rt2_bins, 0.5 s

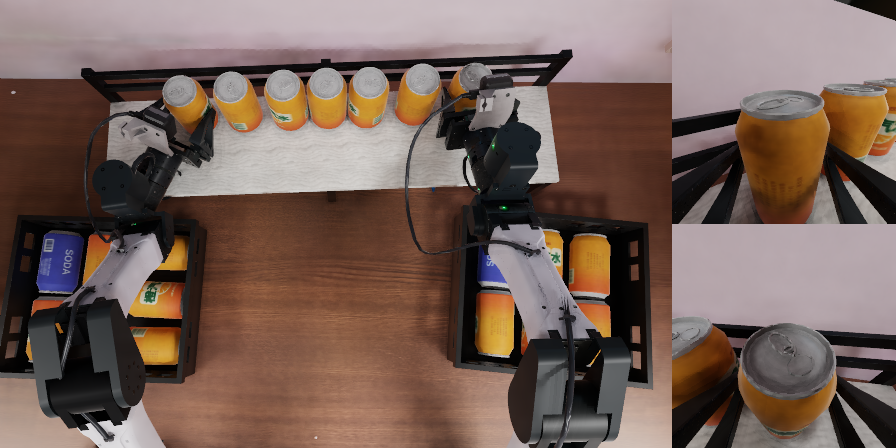R 655 -208 171, 96 13 -25, 14 -99 1, 74. L 630 255 165, 92 -40 2, -40 -92 0, 75. Camera 297 -4 849, 19 2 -98, 1 -100 -1

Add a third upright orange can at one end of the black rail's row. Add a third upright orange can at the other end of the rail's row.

0 118 126 134 130 127 128 53 109 137 134 128 126 128 53
